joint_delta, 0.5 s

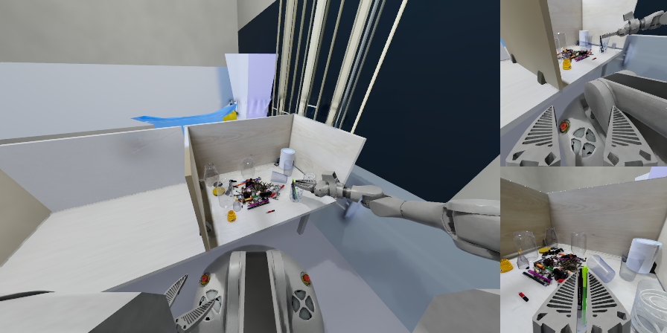R joints -20 -58 -90 -53 76 30 44, 521 -251 128, 64 71 -30, 75 -66 3, 16. L joints 150 11 -17 -129 -5 -11 -29, 51 202 51, 74 -42 -53, -50 -87 0, 119. Base. Camera -121 28 657, 84 0 -54, 0 -100 0

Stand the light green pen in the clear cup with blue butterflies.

R527325494285488470465534 L500500500500500500500499 B500500500
